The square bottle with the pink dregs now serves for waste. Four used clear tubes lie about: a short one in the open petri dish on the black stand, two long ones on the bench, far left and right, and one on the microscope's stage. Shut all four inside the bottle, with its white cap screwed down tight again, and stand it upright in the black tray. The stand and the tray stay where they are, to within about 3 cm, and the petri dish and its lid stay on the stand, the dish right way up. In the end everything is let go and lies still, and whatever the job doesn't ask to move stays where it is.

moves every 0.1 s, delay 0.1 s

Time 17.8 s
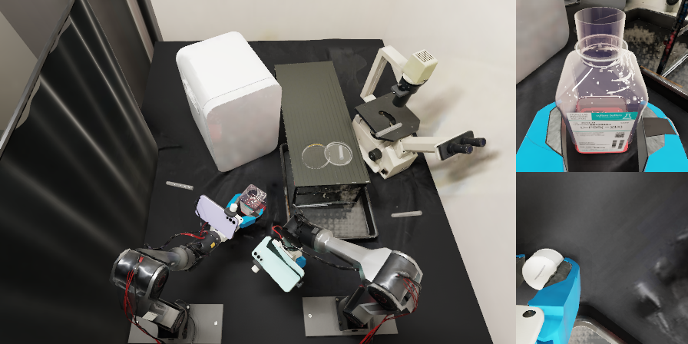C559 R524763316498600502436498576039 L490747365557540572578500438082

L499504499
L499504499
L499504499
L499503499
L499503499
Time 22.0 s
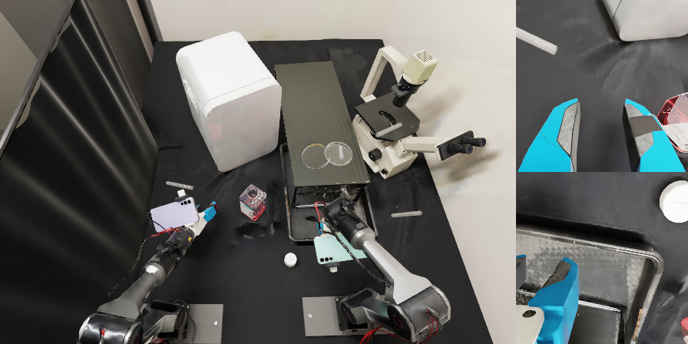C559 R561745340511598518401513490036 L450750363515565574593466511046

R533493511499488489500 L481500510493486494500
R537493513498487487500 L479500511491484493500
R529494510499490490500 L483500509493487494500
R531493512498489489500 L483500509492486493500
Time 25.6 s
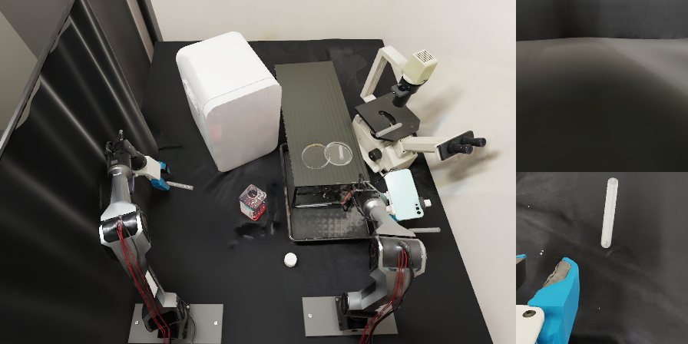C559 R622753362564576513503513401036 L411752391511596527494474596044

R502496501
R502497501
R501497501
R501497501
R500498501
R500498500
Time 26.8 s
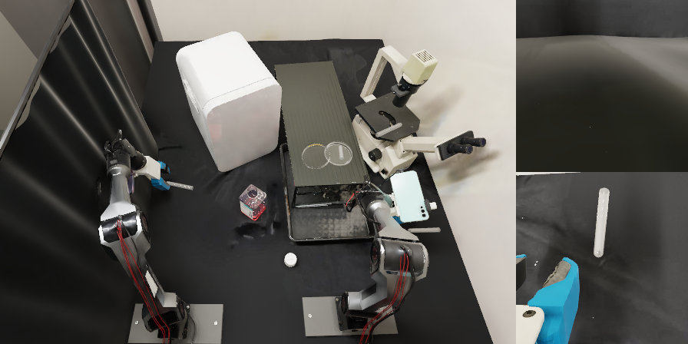C559 R626751358565575511499515401036 L411751390512596527494474596044

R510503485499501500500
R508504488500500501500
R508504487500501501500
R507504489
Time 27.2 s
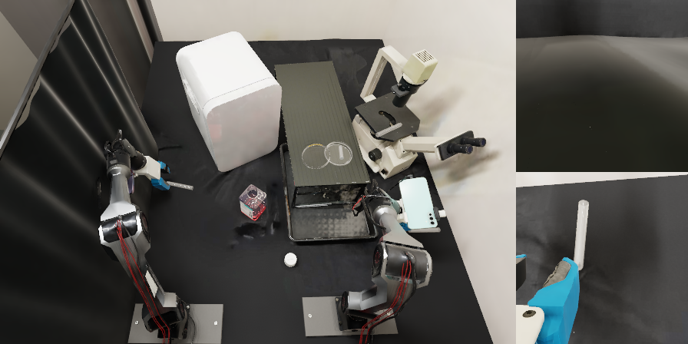C559 R631751352565575508495514401036 L411751390512596527494474596044

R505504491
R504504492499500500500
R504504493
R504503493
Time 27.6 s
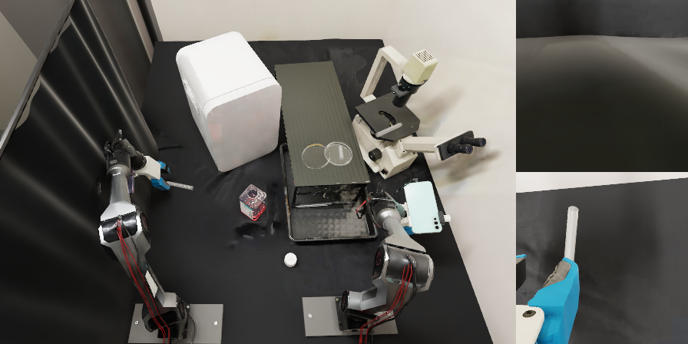C559 R634751349566575507494514401036 L411751390512596527494474596044

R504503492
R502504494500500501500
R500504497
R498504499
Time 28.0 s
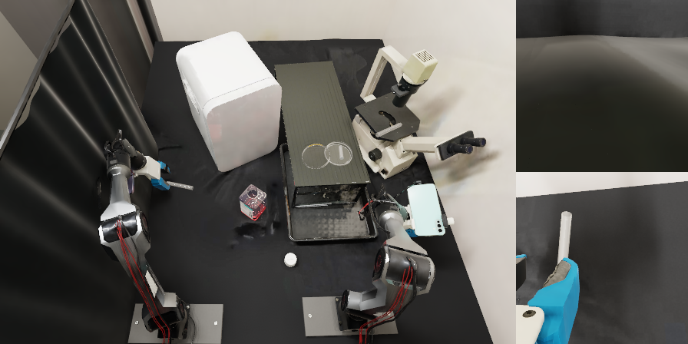C559 R635750347566575506493514401036 L411751390512596527494474596044

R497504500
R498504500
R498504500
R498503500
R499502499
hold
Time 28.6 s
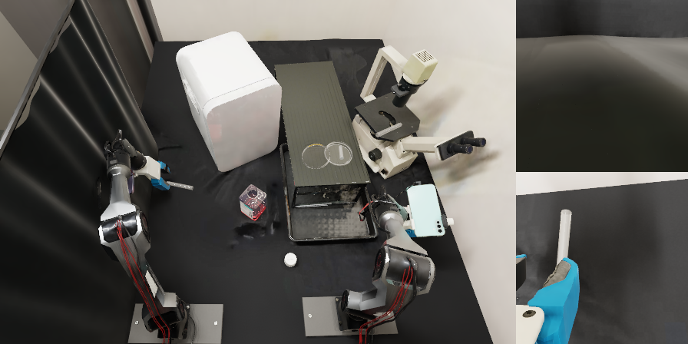C559 R635751347565575506493514401036 L411751390512596527494474596044

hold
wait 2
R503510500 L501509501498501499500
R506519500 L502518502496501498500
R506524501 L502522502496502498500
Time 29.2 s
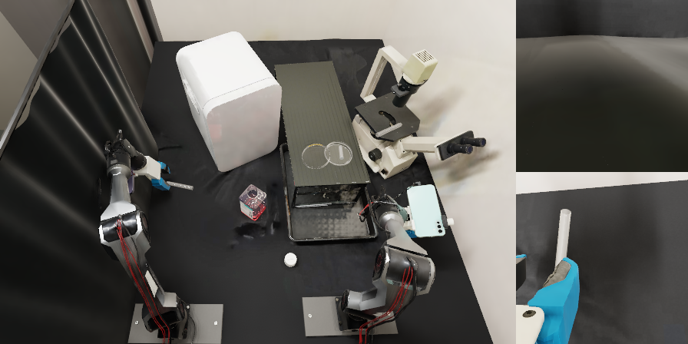C559 R636752347566575507494514401036 L411753390512596525494475597044

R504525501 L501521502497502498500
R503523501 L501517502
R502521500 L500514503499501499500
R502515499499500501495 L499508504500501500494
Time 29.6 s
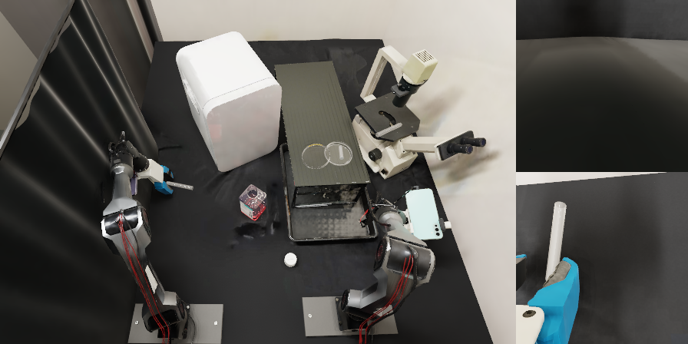C559 R637759347565575507495514401036 L412760390515597520493480598044

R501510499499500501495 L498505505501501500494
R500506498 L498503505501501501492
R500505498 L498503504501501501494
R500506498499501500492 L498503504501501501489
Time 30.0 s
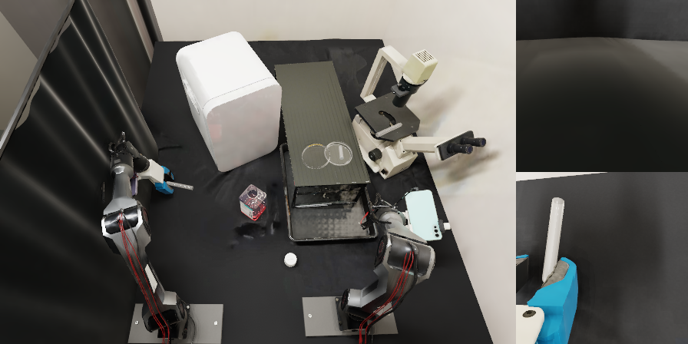C559 R637761348565576508495515401031 L412761390516597520493481598035

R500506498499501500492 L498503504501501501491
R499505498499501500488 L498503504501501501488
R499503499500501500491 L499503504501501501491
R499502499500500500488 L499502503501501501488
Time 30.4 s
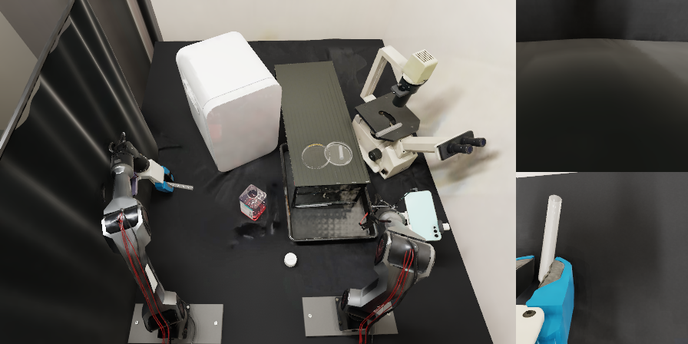C559 R637762347565576507494514401018 L412762390516597520493481598019

R500501500500500500492 L499501501501500500492
hold
hold
L501501498
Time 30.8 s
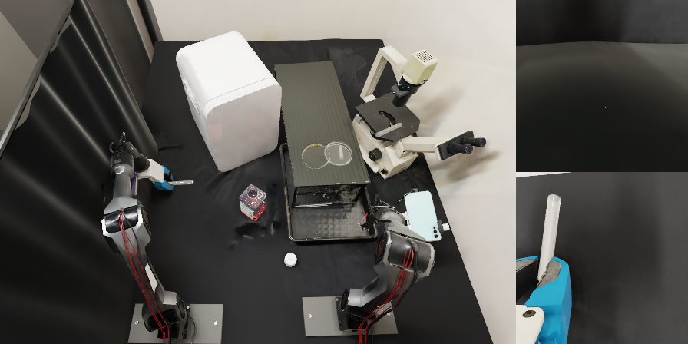C559 R637762347565576507494514401012 L412762392515596522494479598013

R500491501500500500505 L501491497500500500505
R500481501 L501482498501500501500
R495468500 L501468496503499502500
R492456500 L499455495506498504500
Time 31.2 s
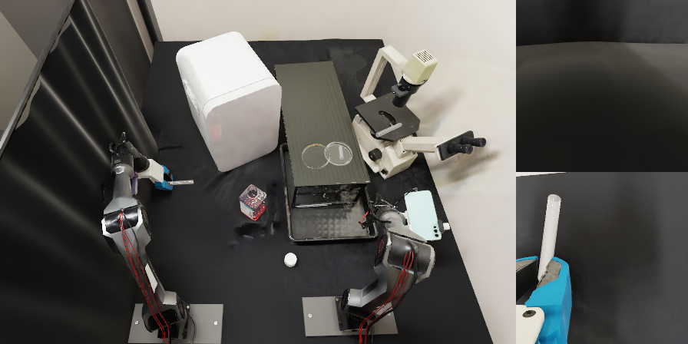C559 R637761347564576507495513401012 L412761392515596523494478597013

R495465498 L498463495505498504500
R497479499 L498478495502499502500
R499490499 L500491495
R500493500 L501496494
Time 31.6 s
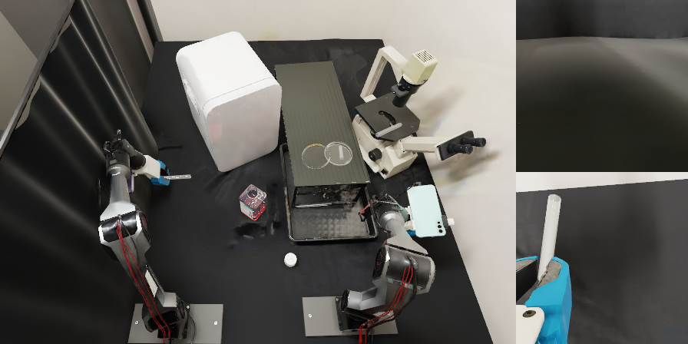C559 R635752347565576506494513401012 L411751392512595528494472596013

R501492501 L501496495
R501492501 L500496496
R501493501 L500496497
R500496500 L500495498
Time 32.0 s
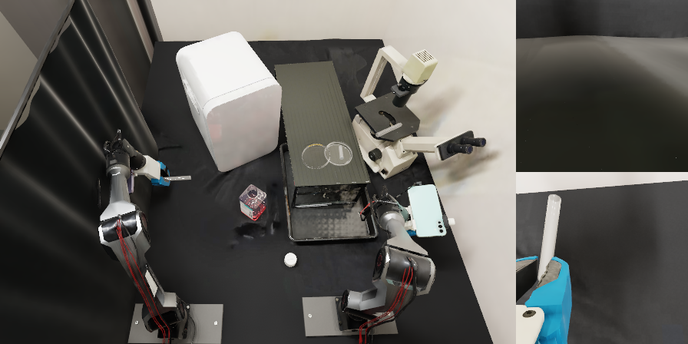C559 R636751347565576506494514401012 L411752390513596526493474596013

L499495500
L500496502
L500498502
hold
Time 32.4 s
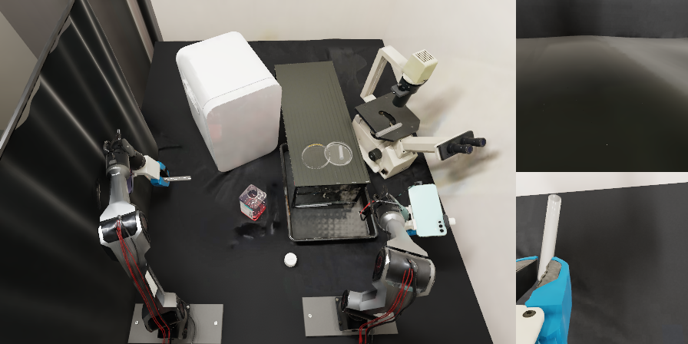C559 R636750347565576506494514401012 L411751390512596527493474596013

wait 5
R487497505503500503500 L508494498503504503500
R473493510506499507500 L516488497507509506500
R470492511507499508500 L518487497508510506500
R467490512507499509500 L518486499510512507500
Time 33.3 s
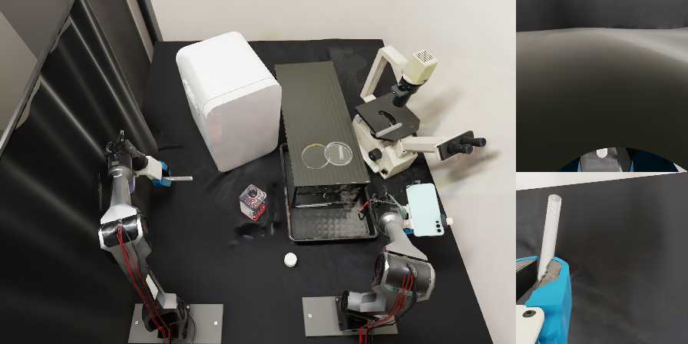C559 R631749349562578510493518402012 L414748389511595529498471596013

R464488511508500510500 L517487499511513508500
R468489509507500509500 L514489500509511507500
R467487508507500510500 L515487501510512508500
R465485507508500511500 L516485501511512508500
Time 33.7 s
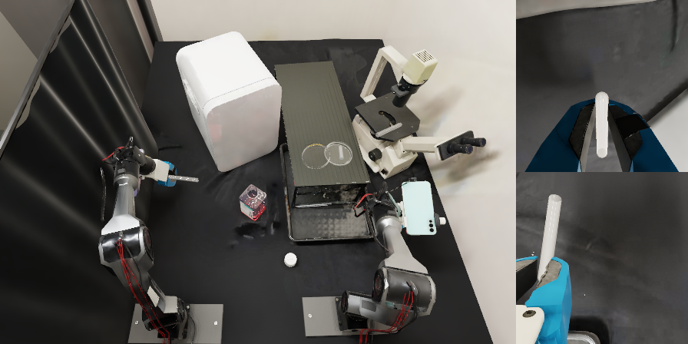C559 R620745352554583517491525404012 L420743388509592538513461591013

R469486506507500510500 L513487500509511507500
R468485505508501511500 L514486501510511508500
R465482505508500512500 L516484501511512509500
R471484504507500510500 L513487501510511508500
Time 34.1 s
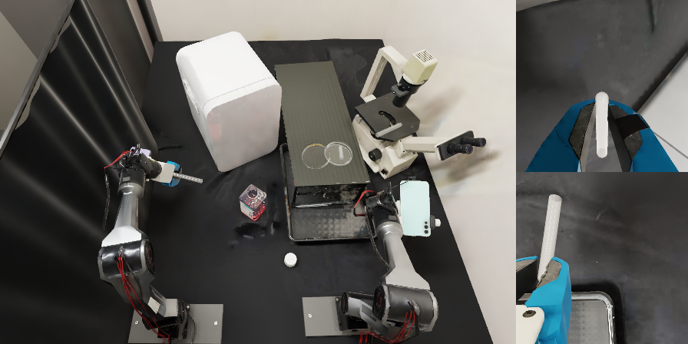C559 R609740354544587524487532406012 L426738387507588546527453584013

R469483504507500511500 L514485502510511508500
R466482503507500512500 L515484502511512509500
R471484504507499511500 L513486502509510508500
R469482503507498511500 L514485502510511508500
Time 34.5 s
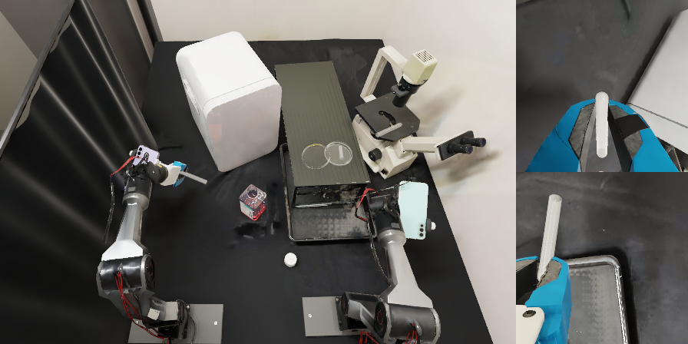C559 R599734354533589530482537409012 L431732387507583555541448574013

R466480503507498512500 L514483501511512509500
R470482503506498511500 L512486501510511508500
R468481503507497512500 L514484502511511508500
R465480503507497512500 L516483501511511509500
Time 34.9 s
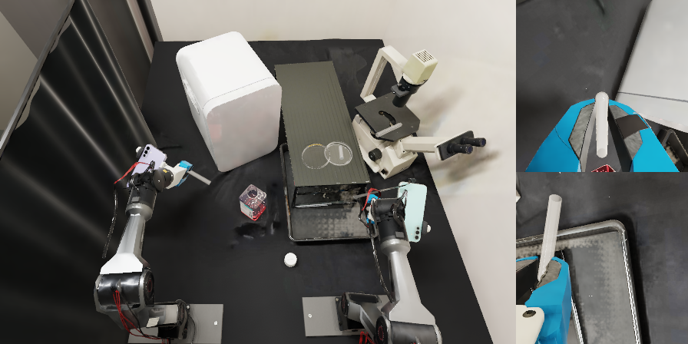C559 R588728354521591537479541411012 L436727386508578562554444563013

R469481503506497511500 L515484501510510507500
R468480502506497511500 L516483501511510507500
R465478502507495512500 L516482501512511509500
R469480503506496511500 L515484501511510508500
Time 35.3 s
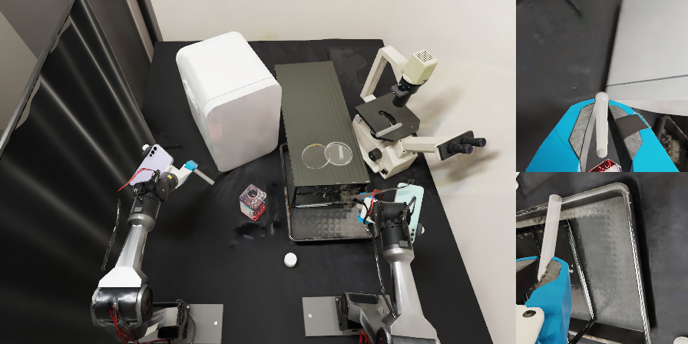C559 R578722354509590543476544413012 L441722385510572569566443550013

R467478503506495512500 L516483501511510508500
R465476503507495512500 L517481500512511509500
R470479503506495510500 L515483500511509508500
R468477503506495511500 L516482500512510508500
